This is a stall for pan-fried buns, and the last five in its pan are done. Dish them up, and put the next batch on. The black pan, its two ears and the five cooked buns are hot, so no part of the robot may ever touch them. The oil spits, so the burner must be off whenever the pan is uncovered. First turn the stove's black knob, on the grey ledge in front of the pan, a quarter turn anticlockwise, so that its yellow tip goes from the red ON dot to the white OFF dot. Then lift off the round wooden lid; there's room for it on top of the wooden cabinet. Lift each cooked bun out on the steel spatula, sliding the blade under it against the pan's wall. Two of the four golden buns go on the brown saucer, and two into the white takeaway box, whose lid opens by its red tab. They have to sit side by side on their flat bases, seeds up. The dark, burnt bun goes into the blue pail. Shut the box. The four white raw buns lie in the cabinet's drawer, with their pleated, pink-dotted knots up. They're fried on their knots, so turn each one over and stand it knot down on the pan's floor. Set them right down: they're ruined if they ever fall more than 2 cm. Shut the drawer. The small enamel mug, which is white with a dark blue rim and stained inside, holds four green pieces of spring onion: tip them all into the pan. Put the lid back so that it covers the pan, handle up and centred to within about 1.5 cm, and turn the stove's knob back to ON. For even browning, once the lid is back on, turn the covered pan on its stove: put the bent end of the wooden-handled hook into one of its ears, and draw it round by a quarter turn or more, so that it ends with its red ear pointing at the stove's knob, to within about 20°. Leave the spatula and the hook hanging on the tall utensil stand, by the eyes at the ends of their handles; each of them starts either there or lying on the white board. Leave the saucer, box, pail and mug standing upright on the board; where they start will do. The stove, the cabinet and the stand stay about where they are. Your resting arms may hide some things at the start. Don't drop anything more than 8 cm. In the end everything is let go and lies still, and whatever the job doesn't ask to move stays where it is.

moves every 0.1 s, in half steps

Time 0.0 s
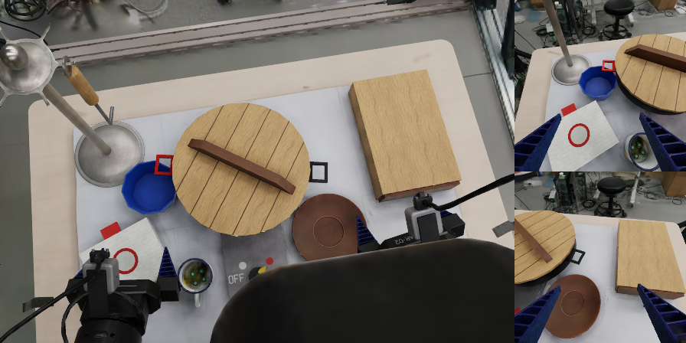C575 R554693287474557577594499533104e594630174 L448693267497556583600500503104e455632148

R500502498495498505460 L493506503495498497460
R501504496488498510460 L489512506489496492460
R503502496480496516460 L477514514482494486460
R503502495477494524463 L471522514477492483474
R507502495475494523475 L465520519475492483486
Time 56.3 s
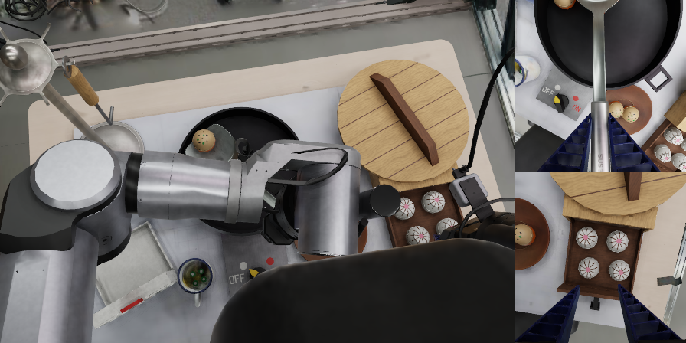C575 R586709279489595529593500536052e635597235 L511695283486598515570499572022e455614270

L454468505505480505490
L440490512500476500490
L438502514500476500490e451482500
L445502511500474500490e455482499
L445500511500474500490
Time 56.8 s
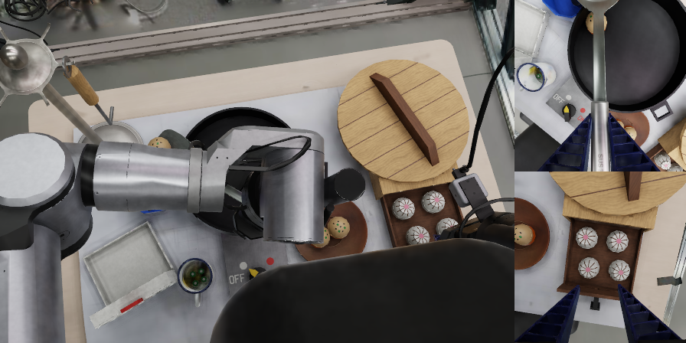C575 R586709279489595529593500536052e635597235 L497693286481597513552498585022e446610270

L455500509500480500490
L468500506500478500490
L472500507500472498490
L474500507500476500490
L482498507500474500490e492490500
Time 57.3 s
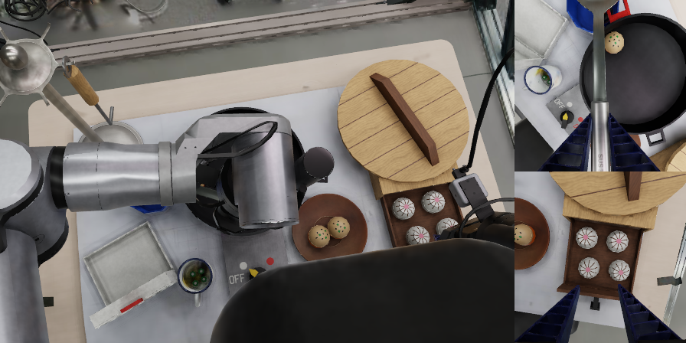C575 R586709279489595529593500536052e635597235 L489694287479597509533498594022e440610268

L485498505498466500490e496490501
L486498507500478500490
L489498506500480500490
L489498506500476500490
L489500506500474500490
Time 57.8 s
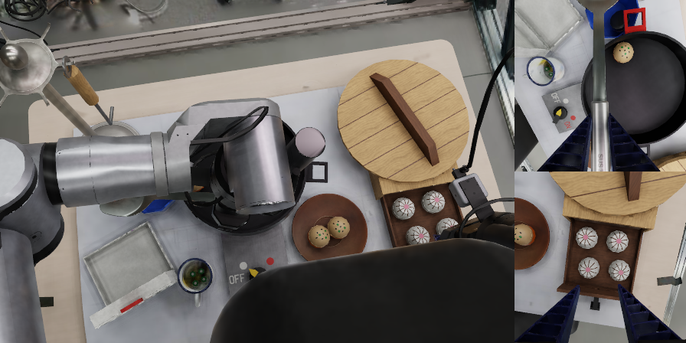C575 R586709279489595529593500536052e635597235 L486693289478597504511498599022e439609268

L489500506500476500490
L487498503500474500490e498490502
L487498505500474500490e495486503
L491498506500486500490
L495500503
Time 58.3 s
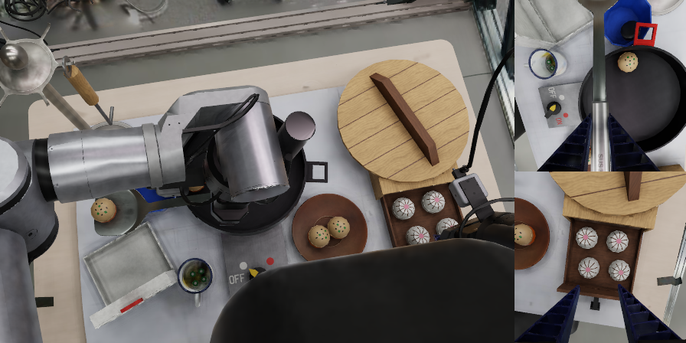C575 R586709279489595529593500536052e635597235 L484693290478598500493499600022e438608268

hold
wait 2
L496500501500492502490
L492500500500484502490
L487498503500474500490
L485498505500466500490
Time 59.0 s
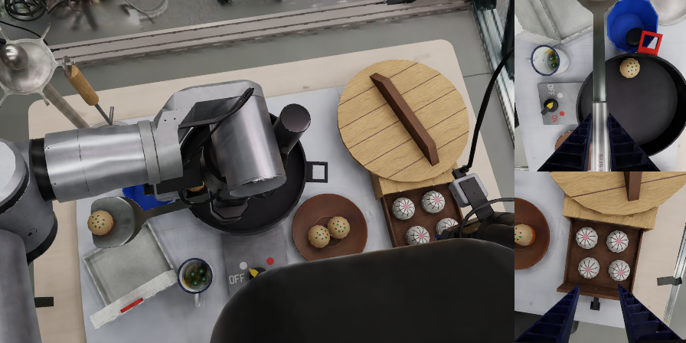C575 R586709279489595529593500536052e635597235 L482693290478597497479499598022e437608268

L480498508500462500490
L483500505500462500490
L481502504500462498490
L483506503500464498490
L487532493507478487490
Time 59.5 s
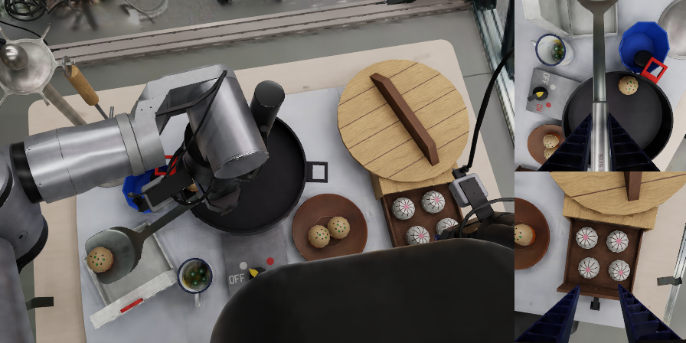C575 R586709279489595529593500536052e635597235 L478695292482598492449498586022e432609265

L493558482513490478490
L484532470513498476490
L479492471513502474490
L475470481516502473490
L478468479516500473490
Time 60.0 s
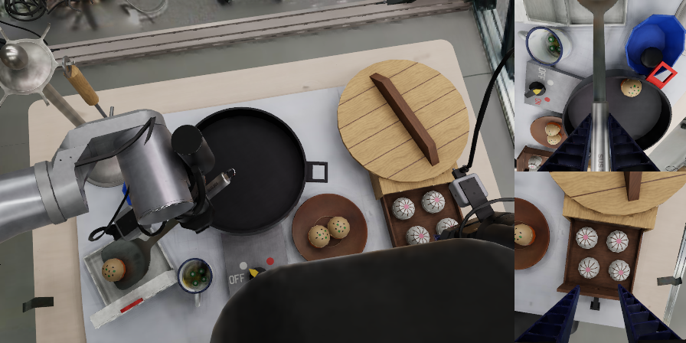C575 R586709279489595529593500536052e635597235 L472697287504600505446498584022e413609252

L482472480513500478490
L485474483509502484490
L494478491507502487490
L497480495506500489490
L514478503504500491490
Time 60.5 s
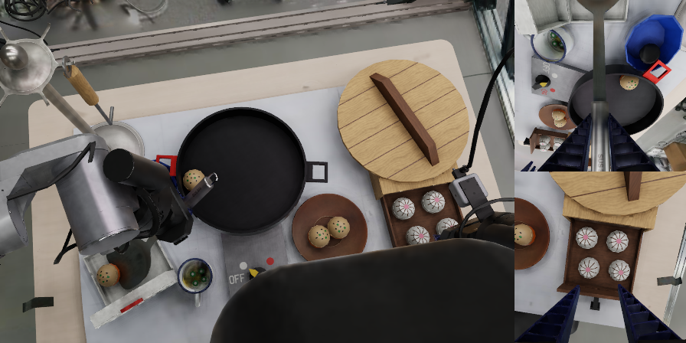C575 R586709279489595529593500536052e635597235 L469692285517598512446499584022e403604243

L524474511503500495490
L538456524496502507490
L543440529488502520490
L543448539489506524490
L531470537489508524490
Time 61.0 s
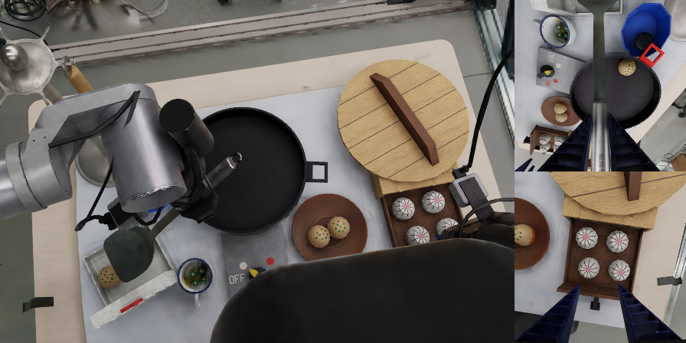C575 R586709279489595529593500536052e635597235 L477682290504600504449499586022e413602255

L519490516491518516490
L510498502494528509490
L504506489495534505490e513512507
L507508487496536501490e509516504
L509508486494536499490
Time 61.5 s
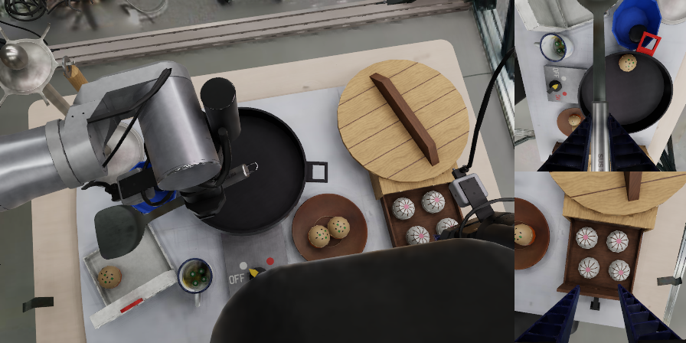C575 R586709279489595529593500536052e635597235 L479682290498600499475501597022e421603261

L507506487494536501490
L507508485496536501490
L507508485496536501490
L514508480498536502490
L520506480498534502490
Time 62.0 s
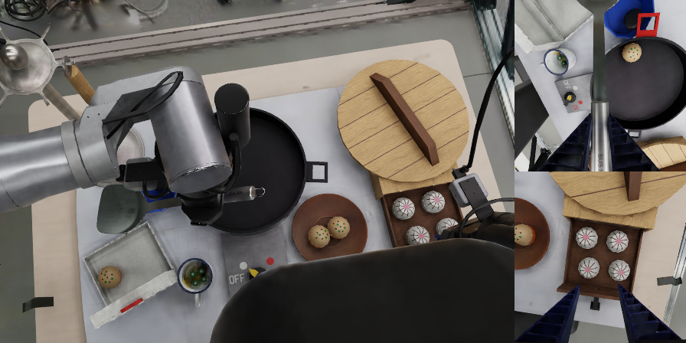C575 R586709279489595529593500536052e635597235 L482684286496600496507504600022e423604262

L516504483498522502490
L513502486500514500490
L515500487500514500490
L517500487500514500490
L515502489500510500490
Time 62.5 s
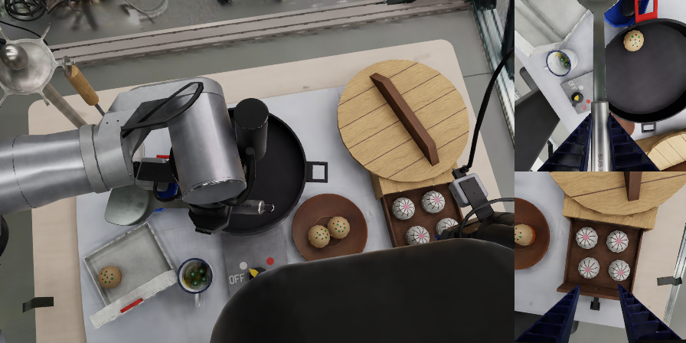C575 R586709279489595529593500536052e635597235 L485684283495600496520505598022e426604264

L510502490500510500490
L512502490500510500490
L512500490502510502490
L510500490500508502490
L507500495
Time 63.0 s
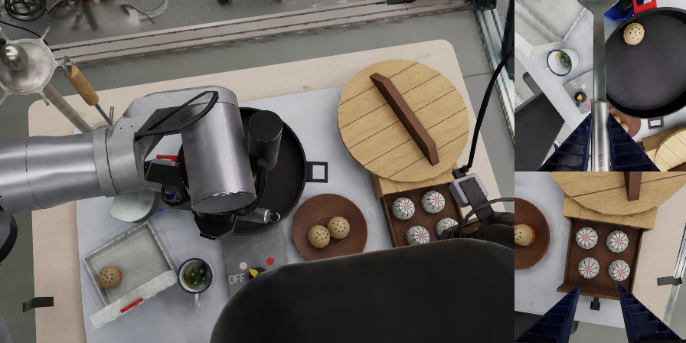C575 R586709279489595529593500536052e635597235 L487685281494600497526505596022e428605265

hold
hold
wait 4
L515500489502508500490
L531502478502514500490
L550504465504522499490
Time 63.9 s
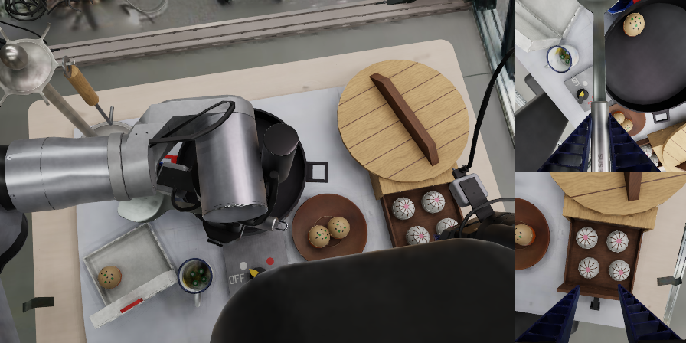C575 R586709279489595529593500536052e635597235 L492685278494600498533504594022e431605266

L557504461504526501490
L555504460504526501490
L554504464504524501490
L557504461504526501490
L555502462504526501490
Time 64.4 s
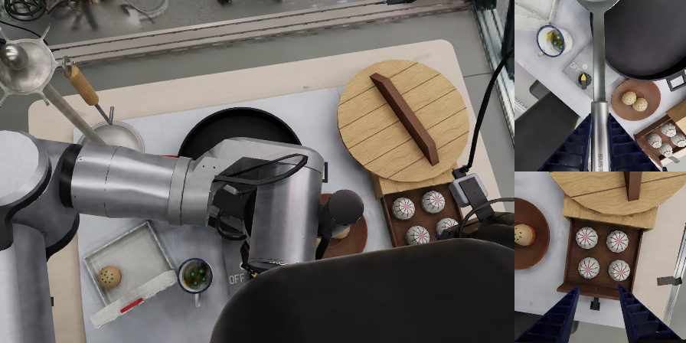C575 R586709279489595529593500536052e635597235 L506686269493600503553501585022e444608270

L552502464504524501490
L557504463504526501490
L554504464504524501490
L534522472502520498490
L521538476499518496490e515512497
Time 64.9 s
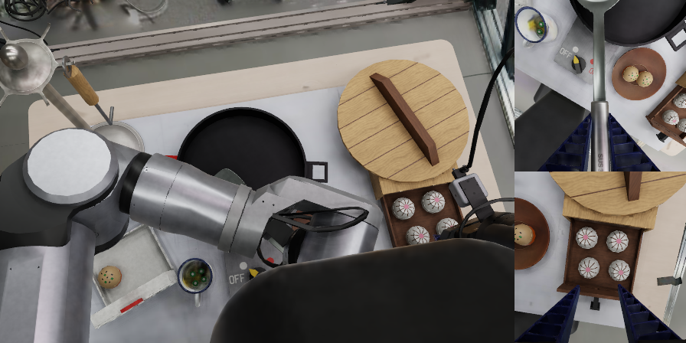C575 R586709279489595529593500536052e635597235 L518689260495600507570499572022e457609271

L498548489495510495490e491516496
L484546507496504497490
L479536514
L488522508
L484510519
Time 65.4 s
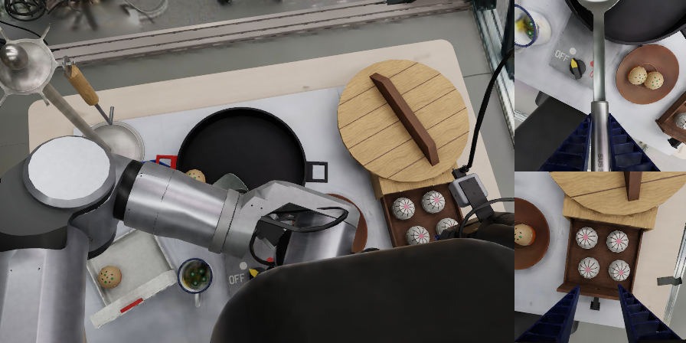C575 R586709279489595529593500536052e635597235 L515698261496600505573499569022e453612270

L474504527
L470500535
L472500535
L481500541
L489500543e484506497
